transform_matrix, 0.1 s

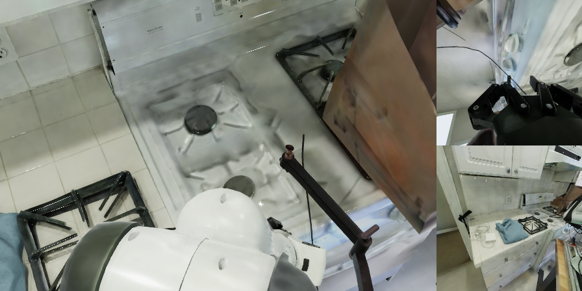R 438 56 34, 54 -3 -84, 38 90 21, 45. Camera 19 -39 1013, 46 31 -83, 56 -83 0
matrix: -0.751 0.385 0.536 0.438 0.437 0.899 -0.032 0.056 -0.494 0.210 -0.843 0.034; gripper: 0.045

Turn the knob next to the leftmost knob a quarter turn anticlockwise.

matrix: -0.742 0.399 0.539 0.460 0.446 0.894 -0.047 0.029 -0.501 0.206 -0.841 0.009; gripper: 0.005
